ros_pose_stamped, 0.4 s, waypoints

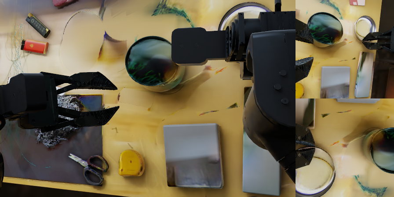R 381 -78 21, 0 29 -96, 100 0 0, 4. L 315 141 130, 7 -48 -88, -99 -14 0, 31. Camera 297 -196 718, 3 42 -91, 1 -91 -42
right_pose: {position: {x: 0.3808, y: -0.0777, z: 0.0213}, orientation: {x: -0.699, y: -0.700, z: -0.104, w: 0.106}}
right_gripper: {position: 0.0042}
left_pose: {position: {x: 0.3146, y: 0.1414, z: 0.1300}, orientation: {x: 0.730, y: -0.636, z: 0.189, w: 0.163}}
left_gripper: {position: 0.0306}

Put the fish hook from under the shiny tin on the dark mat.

right_pose: {position: {x: 0.3407, y: -0.0809, z: 0.0564}, orientation: {x: -0.700, y: -0.699, z: -0.103, w: 0.105}}
right_gripper: {position: 0.0000}
left_pose: {position: {x: 0.3145, y: 0.1415, z: 0.1298}, orientation: {x: 0.730, y: -0.636, z: 0.189, w: 0.163}}
left_gripper: {position: 0.0297}
